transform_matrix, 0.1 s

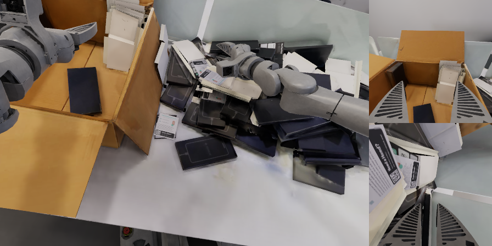R 844 -164 111, 85 10 -52, 50 19 85, 35. L 735 325 299, 90 -12 -43, -13 -99 1, 119. Camera 256 188 686, 43 -24 -87, -17 -97 18
right matrix: -0.184 0.497 0.848 0.844 0.976 0.193 0.099 -0.164 -0.114 0.846 -0.521 0.111; gripper: 0.035
left matrix: 0.422 -0.133 0.897 0.735 -0.051 -0.991 -0.123 0.325 0.905 0.006 -0.425 0.299; gripper: 0.119

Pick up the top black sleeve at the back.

right matrix: -0.188 0.497 0.847 0.862 0.976 0.193 0.103 -0.160 -0.112 0.846 -0.521 0.097
left matrix: 0.423 -0.132 0.897 0.735 -0.050 -0.991 -0.123 0.325 0.905 0.007 -0.426 0.299; gripper: 0.120
